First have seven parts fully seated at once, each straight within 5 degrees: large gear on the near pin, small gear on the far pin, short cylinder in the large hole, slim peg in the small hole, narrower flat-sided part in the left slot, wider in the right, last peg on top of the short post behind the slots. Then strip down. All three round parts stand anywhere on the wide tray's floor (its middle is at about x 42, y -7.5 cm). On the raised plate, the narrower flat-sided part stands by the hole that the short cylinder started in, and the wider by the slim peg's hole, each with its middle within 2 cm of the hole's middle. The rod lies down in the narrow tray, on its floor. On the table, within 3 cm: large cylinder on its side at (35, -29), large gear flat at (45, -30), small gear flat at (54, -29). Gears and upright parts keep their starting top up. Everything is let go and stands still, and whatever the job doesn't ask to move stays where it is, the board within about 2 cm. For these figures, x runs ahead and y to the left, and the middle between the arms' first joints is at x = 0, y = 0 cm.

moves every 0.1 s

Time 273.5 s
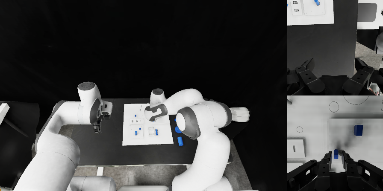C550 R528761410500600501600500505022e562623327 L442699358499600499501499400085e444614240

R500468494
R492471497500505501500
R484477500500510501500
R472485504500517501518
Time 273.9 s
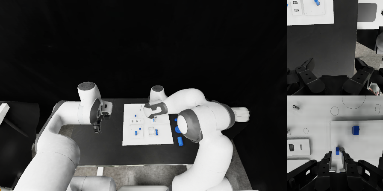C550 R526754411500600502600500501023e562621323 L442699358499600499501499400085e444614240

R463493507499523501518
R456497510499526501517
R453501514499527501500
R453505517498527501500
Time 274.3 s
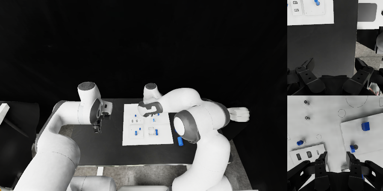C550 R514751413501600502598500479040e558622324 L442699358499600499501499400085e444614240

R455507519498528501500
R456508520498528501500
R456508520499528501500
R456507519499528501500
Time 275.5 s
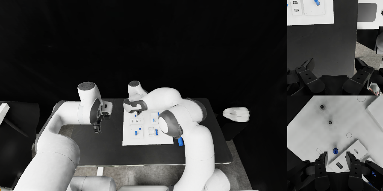C550 R491757421502600499576498435040e545635335 L442699358499600499501499400085e444614240

R495515502501504501500
R495516501501504501500
R495516501501504501500
R495513502501503501500
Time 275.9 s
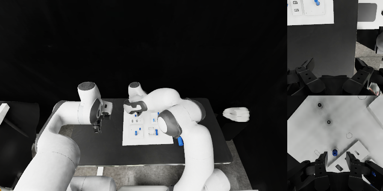C550 R491760421502600499576498435040e545636336 L442699358499600499501499400085e444614240

R495512502502503501500
R495512502502503501500
R495510502502503501500
R496511501502503501500
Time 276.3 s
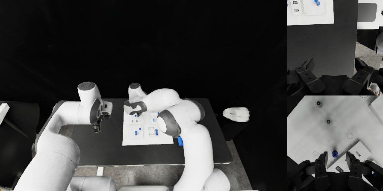C550 R491763421501600499576498435040e544637337 L442699358499600499501499400085e444614240

R496512500502503501500
R497510500502503501500
R497508500502503501500
R497506500502503501500
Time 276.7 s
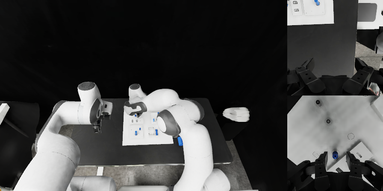C550 R491764421501600499576499434040e544638338 L442699358499600499501499400085e444614240

R497504500501503500500
R497504499501503500500
R497504499501503500500
R497504500
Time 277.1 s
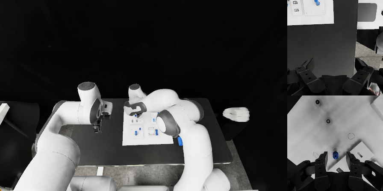C550 R490765421501600499575499433040e544638338 L442699358499600499501499400085e444614240

R498503500
R499502499
hold
hold
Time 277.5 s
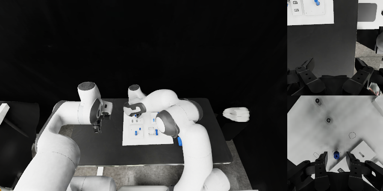C550 R490766421501600500574499432040e543638338 L442699358499600499501499400085e444614240

hold
hold
R500499499500500501460
R500499499500500501460
R500499499500500500462
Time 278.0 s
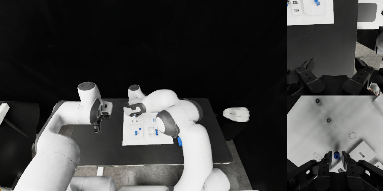C550 R490766421501600500574500432017e543638338 L442699358499600499501499400085e444614240

R501499499500500500478
R501499499500500500489
R501499499500500500489
R501499499500500500489
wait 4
R501496499
R501493498
R501489498
R502485498
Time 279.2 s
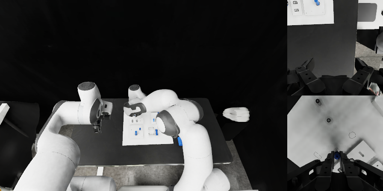C550 R490765421500600500574500432011e543638337 L442699358499600499501499400085e444614240

R502482498
R502480498
R502477497
R502474496
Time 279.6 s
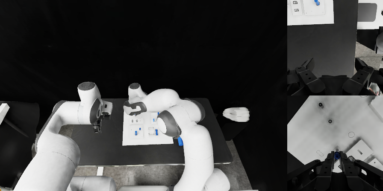C550 R490761421500600502573501432011e544635335 L442699358499600499501499400085e444614240

R509476488498504499490
R516480479498509499490
R525487468498516499490
R532492461498520499490
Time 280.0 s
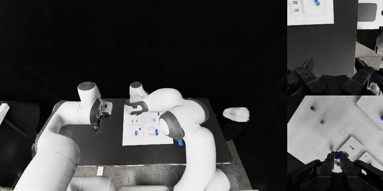C550 R494755417500600501566500425011e546630331 L442699358499600499501499400085e444614240

R526494469499516500490
R526495468500517500490
R526495467500519500490
R520496475500515500490
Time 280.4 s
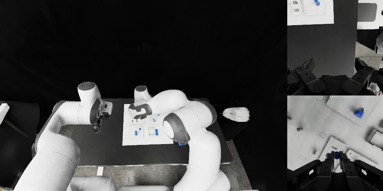C550 R502755408501600499551499414011e549624325 L442699358499600499501499400085e444614240

R522495472500516500490
R524495470501518500490
R519495476501514500490
R522495472501516500490
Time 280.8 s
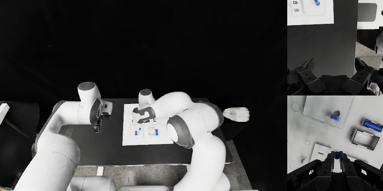C550 R509755400501600499536499407011e551620319 L442699358499600499501499400085e444614240

R523494469501518500490
R518494476501514500490
R519495475501515500490
R518495476501515500490
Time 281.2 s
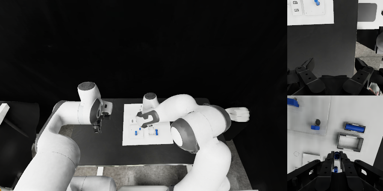C550 R516755393501600499520499402011e554616314 L442699358499600499501499400085e444614240

R517496477501515500490
R513502482501511500490
R508505487501507500490
R504508492501505500490
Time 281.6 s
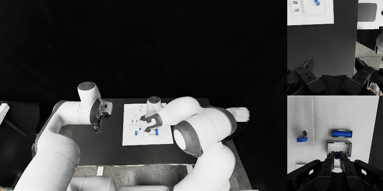C550 R522757387501600499508499400011e556614310 L442699358499600499501499400085e444614240

R501509496500504500490
R500508499
R498507501
R496508503
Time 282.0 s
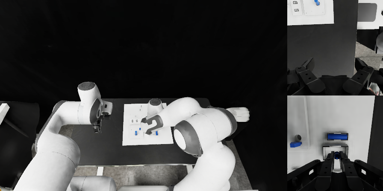C550 R523759385502600499505499400011e556614310 L442699358499600499501499400085e444614240

R495510504
R495511505
R495511506
R494509507
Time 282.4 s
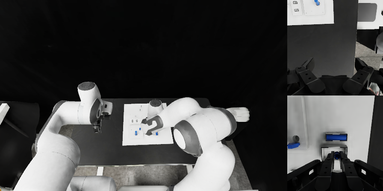C550 R524760384501600499505499400011e556614311 L442699358499600499501499400085e444614240

R494508507
R494506508
R494506508
R494505508
R494505507
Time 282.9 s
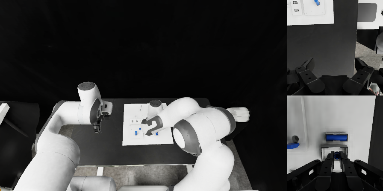C550 R523761384501600499505499400011e555615312 L442699358499600499501499400085e444614240

R494504507
R495503506
R497501504
hold
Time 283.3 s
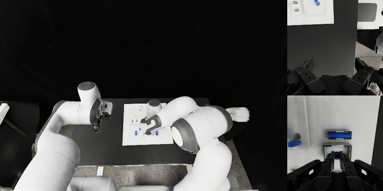C550 R522762386501600499505499400011e554616314 L442699358499600499501499400085e444614240

hold
R502498498
R502498498
R502498498
R502498498
R502498498
R502498498
R502498498
R502498498
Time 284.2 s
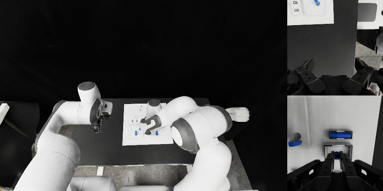C550 R522762386501600499505499400011e554616314 L442699358499600499501499400085e444614240

R502498498
R502498498
R502498498
R501498498
R501498498
R501498498
R501498499
R501499499
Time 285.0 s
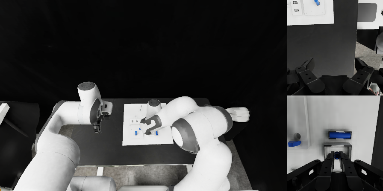C550 R522762386501600499505499400011e554616314 L442699358499600499501499400085e444614240

hold
hold
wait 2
R500504501501501500490
R499508502
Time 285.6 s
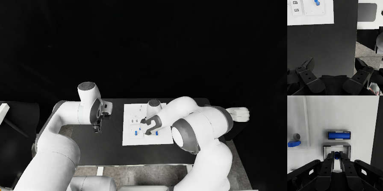C550 R522762385502600499505499400011e554616313 L442699358499600499501499400085e444614240

R499511502
R498513503
R498515504
R498517504
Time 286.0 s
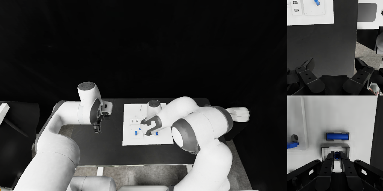C550 R523762385502600499505499400011e554616313 L442699358499600499501499400085e444614240

R498518505
R498519505
R497518505
R497517505
